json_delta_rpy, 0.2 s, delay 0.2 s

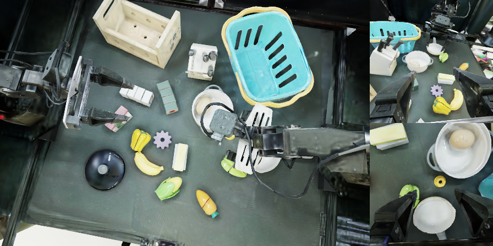R -3 -122 91, 12 29 -95, 98 -19 7, 67. L 13 141 204, 7 -97 -24, -97 -12 20, 68. Camera -107 -10 699, 19 4 -98, 17 -98 0

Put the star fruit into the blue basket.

{"right": {"position": {"x": -15.0, "y": -0.2, "z": -1.0}, "rotation": {"roll": -5.5, "pitch": -0.7, "yaw": -1.6}}}
